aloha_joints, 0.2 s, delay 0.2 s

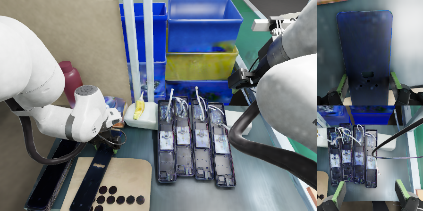R joints 5 -63 8 -159 2 126 12, 351 -239 413, 50 -1 -86, 0 -100 1, 86. L joints -8 17 -2 -148 3 165 2, 430 231 6, 0 0 -100, -21 -98 0, 72. Camera -51 4 757, 71 0 -71, 0 -100 0
[-0.135, 0.299, -0.030, -2.584, 0.052, 2.884, 0.034, 0.84, 0.095, -1.096, 0.146, -2.774, 0.030, 2.204, 0.212, 1.00]

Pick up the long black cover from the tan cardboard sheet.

[-0.125, 0.106, -0.044, -2.623, 0.022, 2.729, 0.058, 0.66, 0.095, -1.096, 0.146, -2.774, 0.030, 2.204, 0.212, 1.00]
